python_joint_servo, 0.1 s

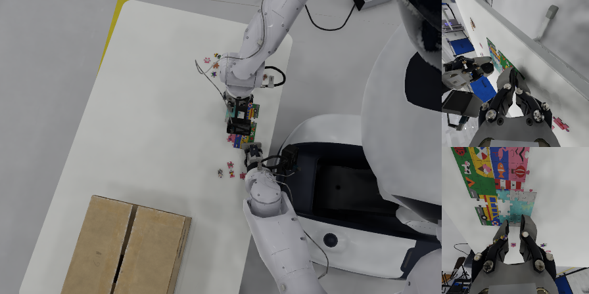R joints -16 -54 -4 -88 -50 -27 60, 320 -164 16, -2 -1 -100, 100 3 -2, 21. L joints 46 -58 -13 -85 162 -11 11, 260 -44 11, 19 -74 -64, -15 62 -77, 0. Camera 310 204 968, 4 -23 -97, -99 -16 0
right.servo_j([-0.283, -0.944, -0.063, -1.540, -0.875, -0.468, 1.046])
right.gripper.move(0.021)
left.servo_j([0.796, -1.019, -0.224, -1.484, 2.823, -0.200, 0.195])
left.gripper.move(0.000)

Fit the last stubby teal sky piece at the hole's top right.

right.servo_j([-0.279, -0.945, -0.061, -1.544, -0.868, -0.468, 1.054])
right.gripper.move(0.000)
left.servo_j([0.799, -1.016, -0.222, -1.479, 2.822, -0.207, 0.194])
